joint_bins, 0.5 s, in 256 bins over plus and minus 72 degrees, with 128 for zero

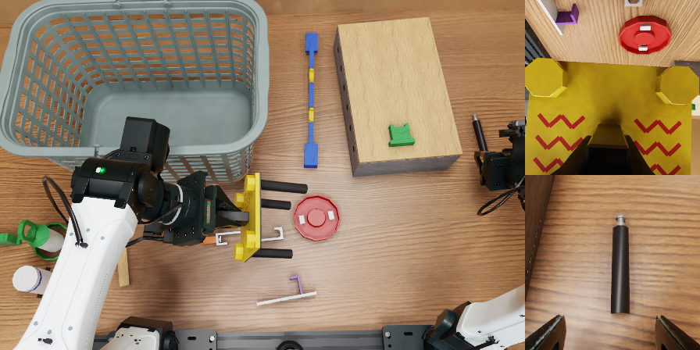R joints -35 102 42 6 -29 -30, 358 -406 44, 71 9 -70, 9 -100 -3, 54. L joints -8 72 60 -71 44 -101, 197 103 211, -3 -70 -71, 100 1 -5, 17. Camera 21 35 895, 34 3 -94, -2 -100 -4

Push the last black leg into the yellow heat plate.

128 128 128 128 129 128 149 128 128 128 128 128 128 0
